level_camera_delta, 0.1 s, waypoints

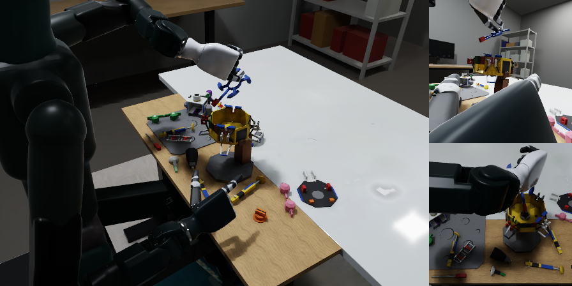R 15 597 688, 23 -29 93, 96 -8 -27, 96, tips -20 13 210, -14 127 207, -28 67 143, -46 80 131, -69 90 130. L 69 439 943, 64 61 47, 62 -5 -78, 9, tips 9 79 216, 3 110 212, 16 74 153, 34 84 140, 58 94 142. Camera 747, 0 58 81, 100 1 0

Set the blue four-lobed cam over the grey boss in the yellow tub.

R501500499500500500500 L508510491504505499491
